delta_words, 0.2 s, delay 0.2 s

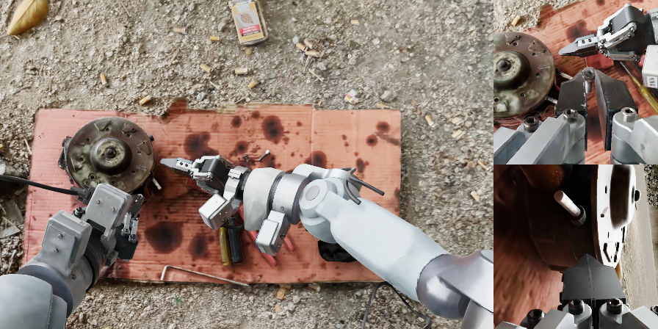R -134 1139 298, -89 30 34, -21 -94 26, 0. L -152 970 200, 29 75 59, 90 0 -44, 8. Camera 1192, 0 97 25, 100 0 0

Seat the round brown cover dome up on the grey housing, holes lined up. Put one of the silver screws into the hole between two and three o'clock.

R left 3 up 5 near 21 tipaway 0 open 1 L tipaway 0 close 8
